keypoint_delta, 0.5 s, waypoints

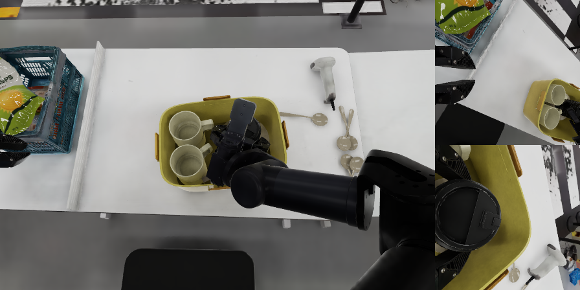R 39 763 315, 23 79 57, 93 0 -37, 97. L -499 603 217, 44 87 24, 47 1 -88, 20. Camera 845, -5 94 35, 100 5 0

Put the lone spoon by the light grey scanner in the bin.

R508407496499501500500501501 L500500500502500496497500504
